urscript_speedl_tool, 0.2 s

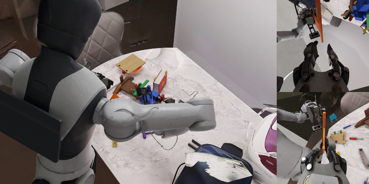R -83 1202 1083, -80 4 60, 49 62 61, 5. L -135 1148 1155, 93 19 -32, 20 48 86, 28. Camera 1398, 0 72 69, 100 0 0

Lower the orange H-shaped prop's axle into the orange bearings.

speedl(in_tool([0.000, 0.000, 0.000, 0.00, 0.00, 0.00]), a=5) # right
rq_move(255) # right
speedl(in_tool([0.001, 0.000, 0.032, 0.00, 0.01, -0.06]), a=5) # left
rq_move(199) # left
